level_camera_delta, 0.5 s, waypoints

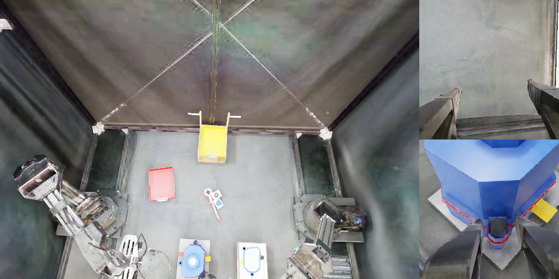R -10 1065 -66, -58 53 62, 73 0 68, 25. L -231 938 -9, 19 98 -1, -5 0 -100, 57. Camera 1135, 1 90 44, 100 -1 0

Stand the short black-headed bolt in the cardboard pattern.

R500501500500500500475 L500500500500500500501
